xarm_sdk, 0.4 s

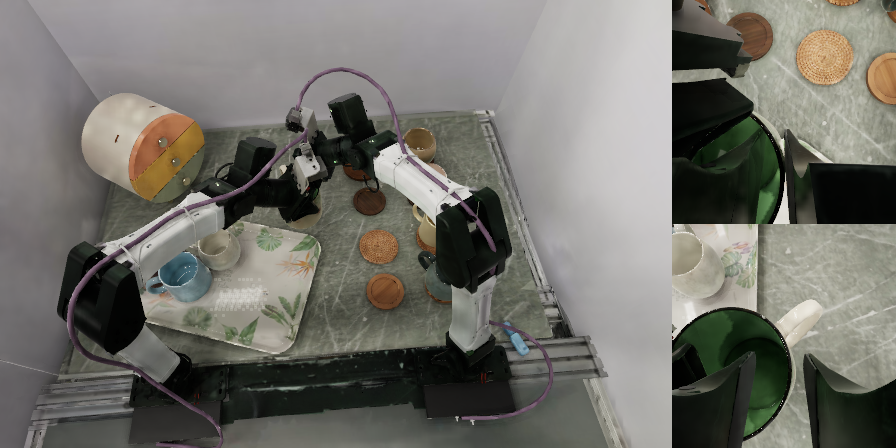R 410 21 208, 26 84 -47, 94 -32 -5, 39. L 334 -8 182, 28 -79 -55, -95 -32 -2, 14. Camera -140 -40 909, 50 -2 -87, -7 -100 -2
right.set_servo_cartesian([409.7, 20.7, 207.6, -173.7, -61.6, 65.5])
right.set_gripper_position(355)
left.set_servo_cartesian([333.8, -8.1, 181.8, -178.4, -56.5, -72.5])
left.set_gripper_position(127)

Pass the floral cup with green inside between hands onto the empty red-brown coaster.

right.set_servo_cartesian([417.7, 27.4, 178.8, -173.9, -61.3, 64.1])
right.set_gripper_position(0)
left.set_gripper_position(0)
